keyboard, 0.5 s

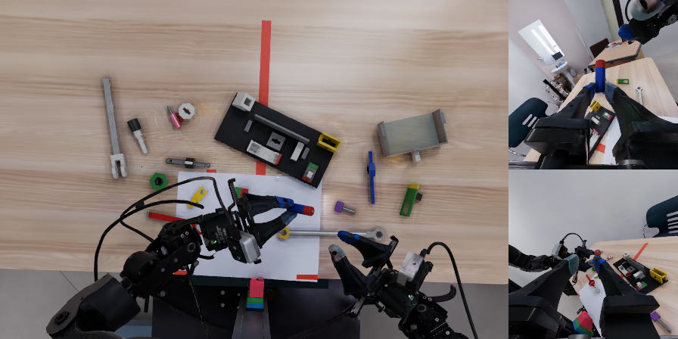R 135 940 -49, -73 -14 67, 53 50 68, 23. L 64 993 4, 95 -1 30, 27 47 -84, 16. Camera 1209, 0 100 7, 100 0 0

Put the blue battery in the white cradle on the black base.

R> x1 L> a17 f25 w18 i18 q2 j9 x16
